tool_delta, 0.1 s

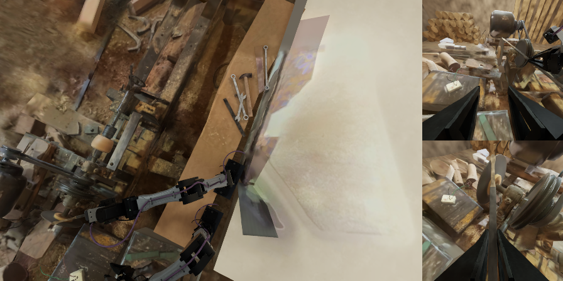R -514 1084 -147, -83 55 -14, -22 -9 97, 13. L -425 1035 -379, -86 29 42, 42 -6 90, 46. Camera 1344, 0 99 17, 100 0 0

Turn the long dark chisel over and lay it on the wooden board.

R510497476506501508488 L501523502492502480499
